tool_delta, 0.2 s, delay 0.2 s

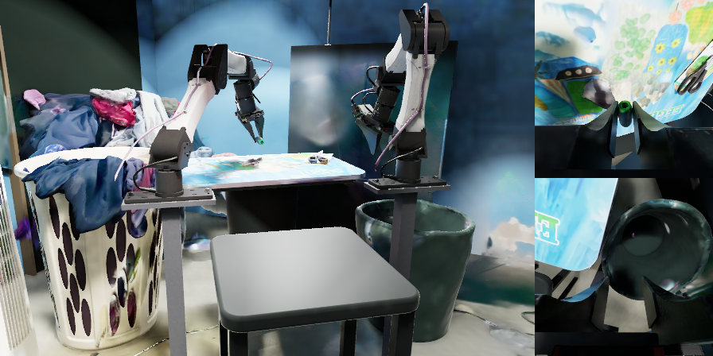R 360 218 1287, -21 93 29, 81 1 58, 48. L -36 196 1391, 22 95 23, 93 -27 23, 20. Camera 286, 0 24 97, 100 0 0

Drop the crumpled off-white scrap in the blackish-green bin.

R513485503500500500501 L503488502501507502480
